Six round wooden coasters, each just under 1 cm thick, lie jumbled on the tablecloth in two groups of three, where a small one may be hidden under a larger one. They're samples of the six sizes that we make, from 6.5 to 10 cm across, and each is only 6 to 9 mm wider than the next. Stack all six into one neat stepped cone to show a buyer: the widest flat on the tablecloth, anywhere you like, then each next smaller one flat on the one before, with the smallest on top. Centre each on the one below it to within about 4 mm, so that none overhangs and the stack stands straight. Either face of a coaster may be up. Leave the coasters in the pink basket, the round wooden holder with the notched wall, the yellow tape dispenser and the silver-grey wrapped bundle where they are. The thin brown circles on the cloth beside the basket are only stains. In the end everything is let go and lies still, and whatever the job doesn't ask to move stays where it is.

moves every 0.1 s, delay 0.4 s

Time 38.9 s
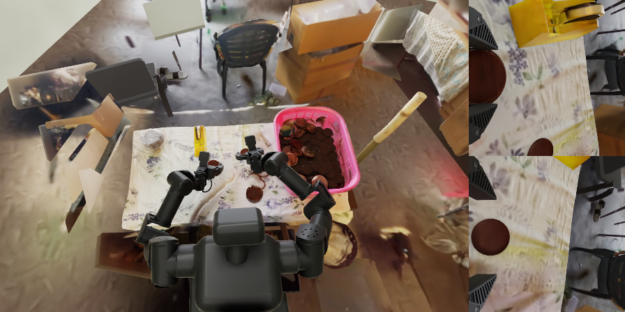C561 R518822434481574564596500528095e589769335 L473825416513574566598500482073e418788306

hold
hold
R498510508 L500492500
R495519517 L500484500
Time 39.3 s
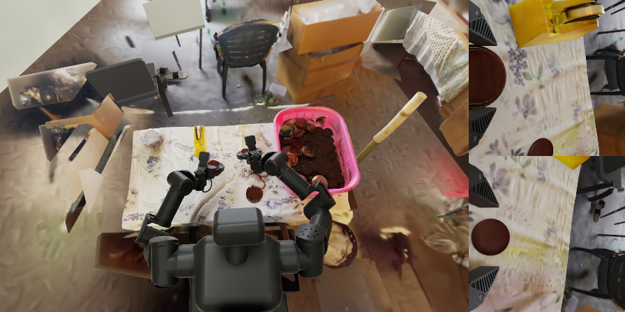C561 R518822434481574564596500528080e589769336 L473825416513574566598500482082e418788307

R493524515 L492474500
R493523512 L485471498
R496520506 L466475495
R498516502 L453481491
R498509500 L441489488
R498505498 L440494486e452477474
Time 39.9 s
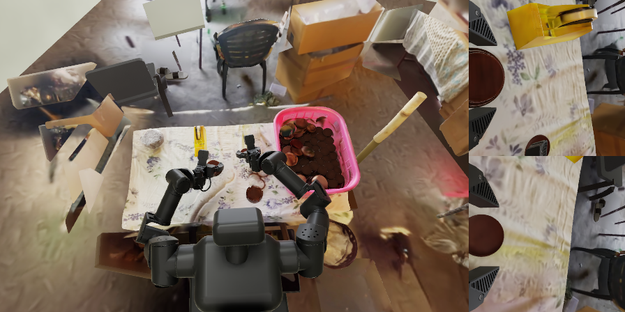C561 R517829440481574564596500528080e585769337 L471819415513575565598499481082e416787307

R497501498 L442497486e455474472
R497501499 L447499487
R497501499 L459500490
R497501499 L467500493
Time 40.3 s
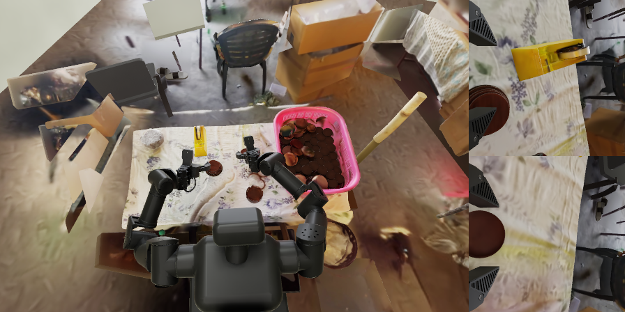C561 R517834441481574564596500528080e583769337 L452812411513574566598499481082e404782302

R498501499 L484500496
R498501499 L494500499
hold
hold
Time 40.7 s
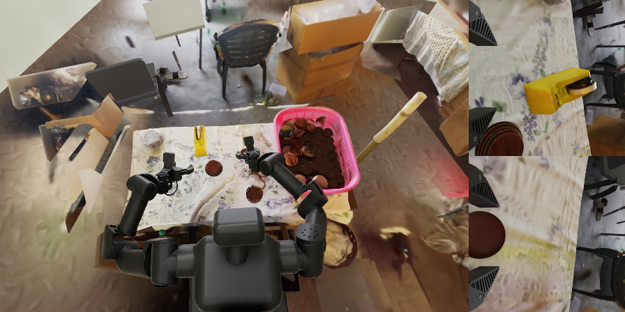C561 R517834441481574564596500528080e582769337 L433812407513574566598499481082e391774292

hold
R499500499500500500460
R499500500500500500460
R499500500500500500460
R500501499500500500460
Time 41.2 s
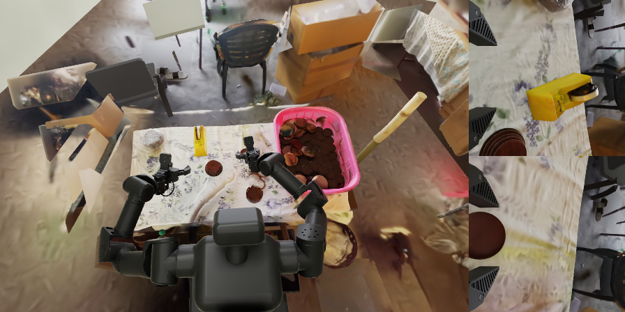C561 R517834441481574564596500528080e582769337 L430812406512574566598500482082e389772290

R500500500500500500460
R501500500500500500460
R501493500
R501485500
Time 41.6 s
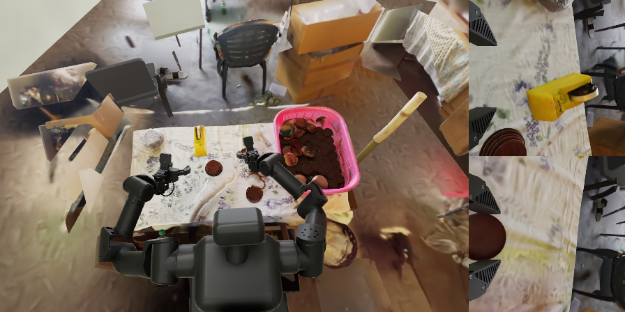C561 R516834441481574564596500528063e582770337 L430812406512574566598500482082e389772290

R498474499500499500490
R496467497501498500490
R483466485501495500490
R472469474501492500490
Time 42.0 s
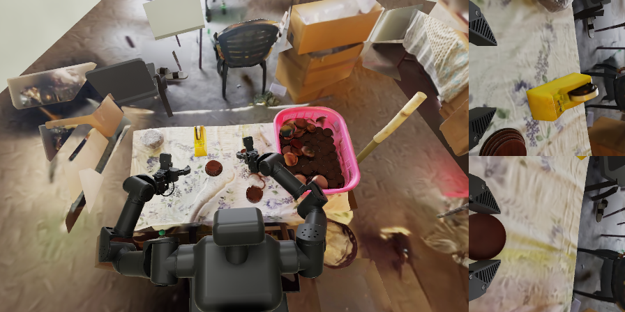C561 R516833440481575564596500529063e583769337 L430812406512574566598500482082e389772290

R461478464501490500490
R458485460501489500490
R454493455499488500490
R453494455500488501490
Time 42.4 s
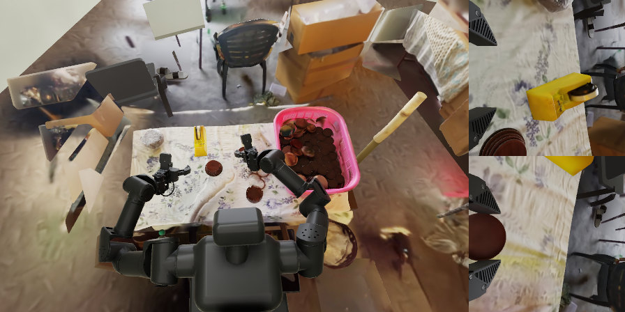C561 R511822435478575563594500533063e584768338 L430812406513574566598500482082e389772290

R457494458500489501490
R461496460500491500490
R469495470500494500490e484509496
R475497475500495500490
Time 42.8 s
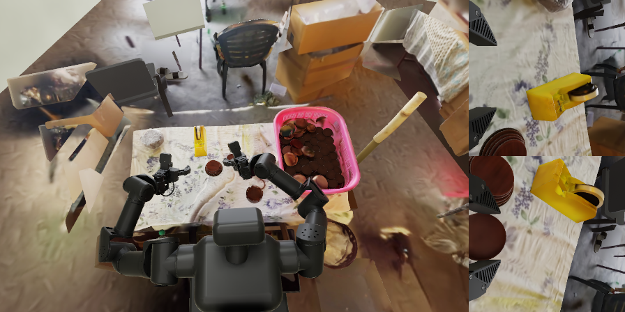C561 R494816420469574559588500547063e582769337 L430812406513574566598500482082e389772290

R488498488
R496499496
R501499501
hold
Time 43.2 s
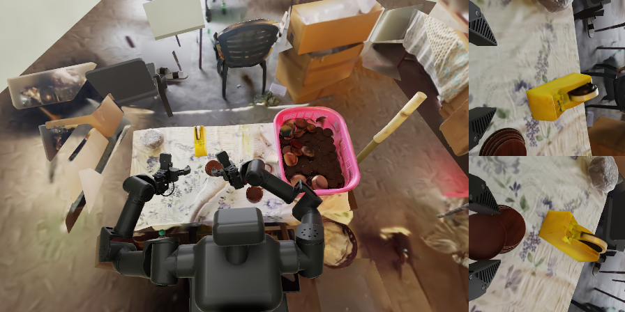C561 R480815405462574555582500557063e577772336 L430812406513574566598500482082e389772290

R493500511
R485500522
R481504528
R481509529
R489514518
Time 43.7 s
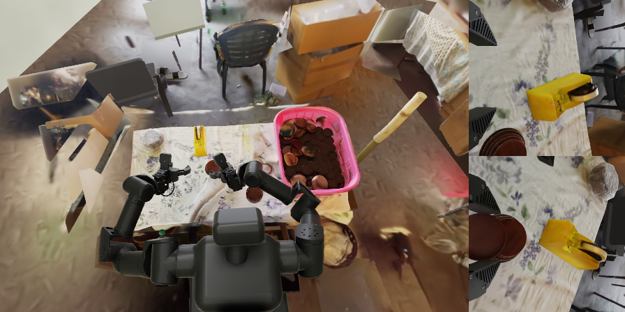C561 R477815404461574555581500558063e575773336 L430812406513574566598500482082e389772290

R495514508
R499512502e501496503
R500510500e503496503
R502504502
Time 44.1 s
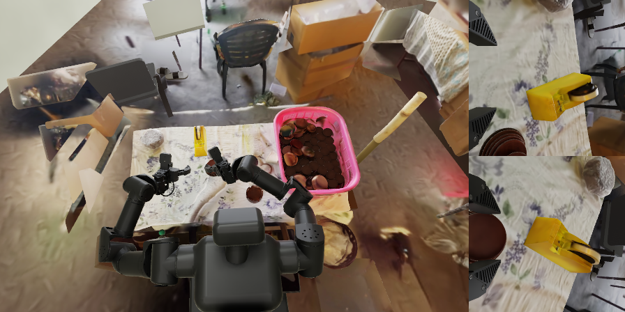C561 R471818414461574555581500558063e567770340 L430812406513574566598500482082e389772290

R503501502
R502499502
R501499501
hold
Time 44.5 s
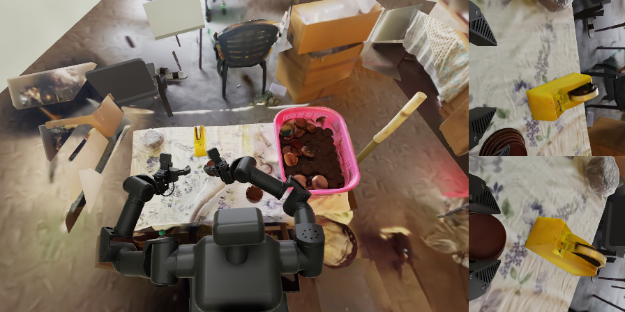C561 R469822415461574555581500558063e566769341 L430812406513574566598500482082e389772290

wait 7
R501500501500500500533
R501500501500500500533
R500500500500500500529
R500501499500500500514
hold
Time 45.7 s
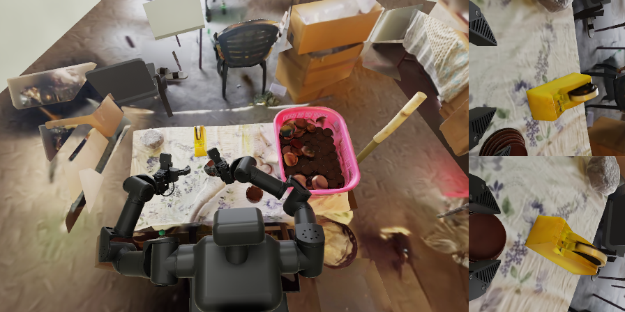C561 R470822415461574555581500558064e567769341 L430812406513574566598500482082e389772290

hold
hold
hold
R500492499
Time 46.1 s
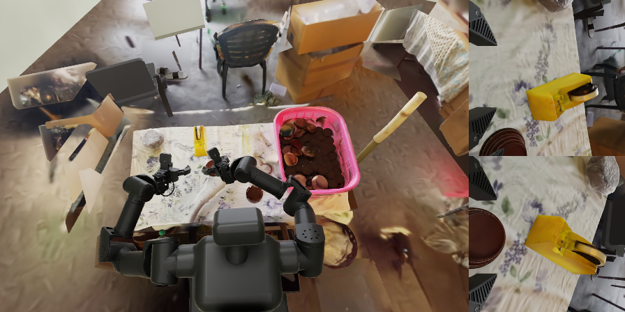C561 R470822415461574555581500558095e567769341 L430812406513574566598500482082e389772290

R501483499
R505473494
R511469487
R513473482
R513480481
R508491489e512498500
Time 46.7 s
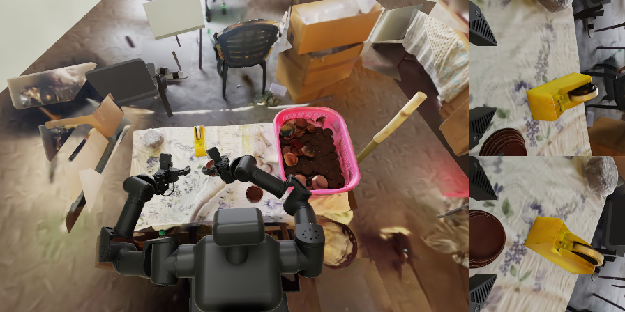C561 R470818414462574555581499558096e568768341 L430812406513574566598500482082e389772290

R502497497e506496502
hold
hold
hold
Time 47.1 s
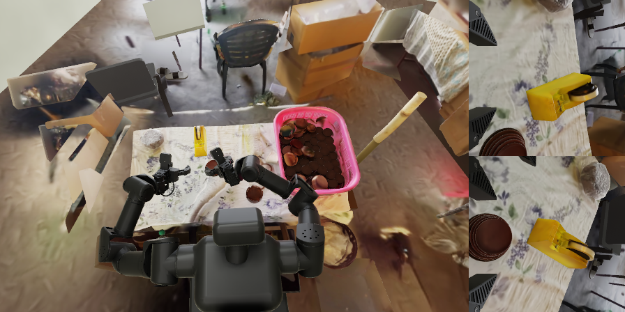C561 R475809407461574555582500558096e573768341 L430812406513574566598500482082e389772290

hold
hold
hold
hold
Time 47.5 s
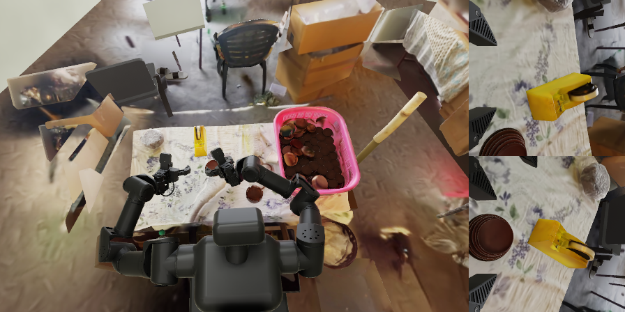C561 R475809407461574555581500558096e574767341 L430812406513574566598500482082e389772290

hold
hold
hold
hold
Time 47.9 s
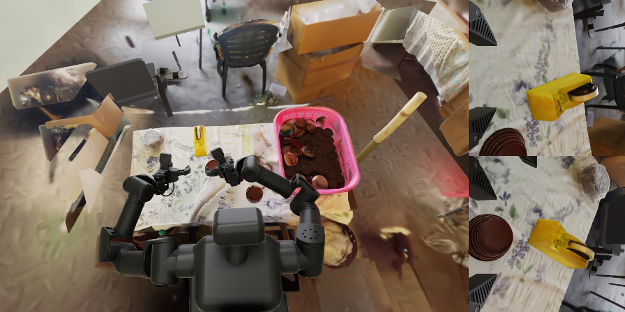C561 R475808407461574555581500558096e574767341 L430812406513574566598500482082e389772290

hold
hold
hold
hold
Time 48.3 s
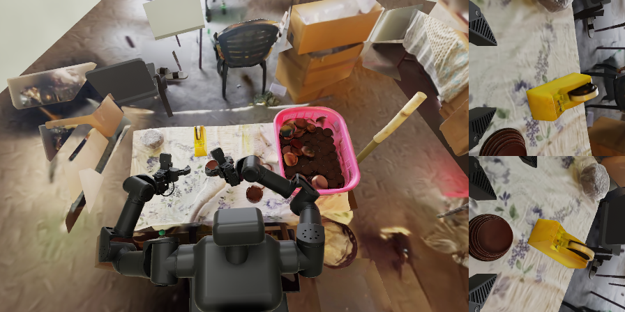C561 R475808407461574555581500558096e574767341 L430812406513574566598500482082e389772290

done
